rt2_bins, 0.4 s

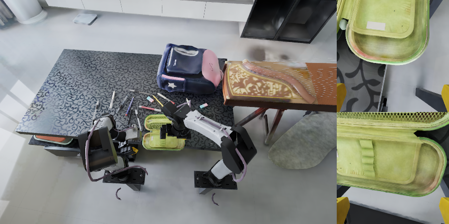R 181 -13 96, -1 16 -99, 8 -98 -16, 94. L 169 189 42, 6 -63 -77, -99 -12 3, 94. Camera -175 -9 936, 52 3 -86, 5 -100 -1

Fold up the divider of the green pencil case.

0 127 132 116 128 128 128 0 129 125 126 125 127 128 0
